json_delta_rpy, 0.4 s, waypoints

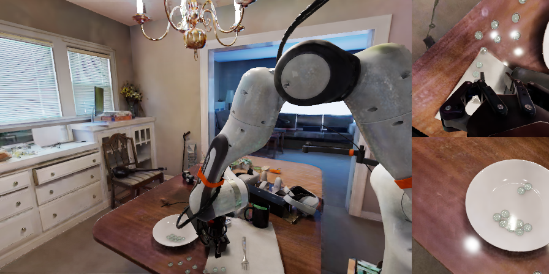R 493 -7 61, 2 -1 -100, 87 -49 2, 47. Camera 123 515 621, 61 -77 -20, -78 -62 0

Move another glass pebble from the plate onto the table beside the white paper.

{"arm": {"position": {"x": 168.9, "y": -12.5, "z": 1.8}, "rotation": {"roll": -2.3, "pitch": 3.2, "yaw": -0.7}, "grip": 0.55}}
